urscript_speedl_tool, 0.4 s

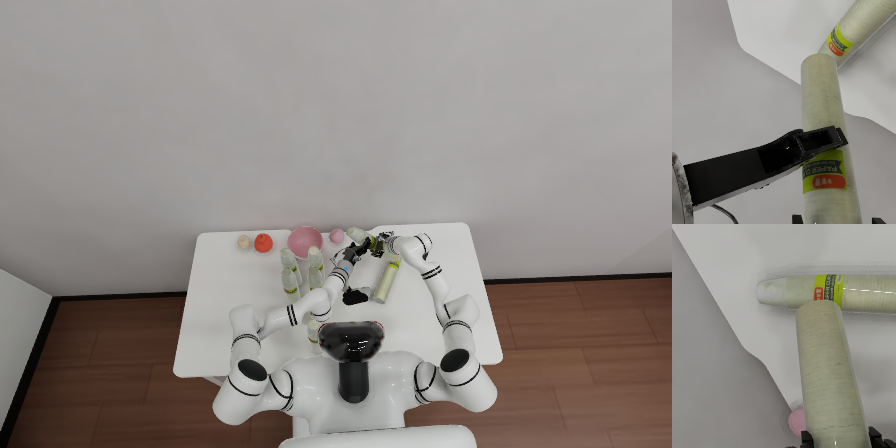R 126 1190 642, -27 84 47, -38 36 -85, 46. L 65 1135 618, 39 39 84, -76 65 5, 59. Camera 1406, -1 85 52, 100 2 0

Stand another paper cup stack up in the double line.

speedl(in_tool([0.000, 0.000, 0.000, 0.00, 0.00, 0.00]), a=5) # right
rq_move(88) # right
speedl(in_tool([0.000, 0.001, 0.032, 0.00, 0.00, 0.00]), a=5) # left
rq_move(0) # left
